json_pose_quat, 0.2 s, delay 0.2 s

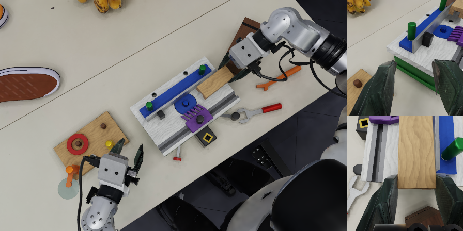R 306 -144 113, 4 67 -74, 100 3 8, 36. L 294 142 136, 55 -77 -33, -81 -58 1, 38. Camera 164 128 771, 20 -15 -97, -59 -81 1
{"right": {"position": [0.306, -0.144, 0.113], "rotation": [0.230, -0.639, -0.680, -0.276], "gripper": 0.036}, "left": {"position": [0.294, 0.142, 0.136], "rotation": [0.265, 0.728, -0.371, 0.512], "gripper": 0.038}}

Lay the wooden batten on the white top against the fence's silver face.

{"right": {"position": [0.304, -0.145, 0.099], "rotation": [0.249, -0.664, -0.658, -0.253], "gripper": 0.000}, "left": {"position": [0.294, 0.142, 0.137], "rotation": [0.264, 0.728, -0.371, 0.513]}}
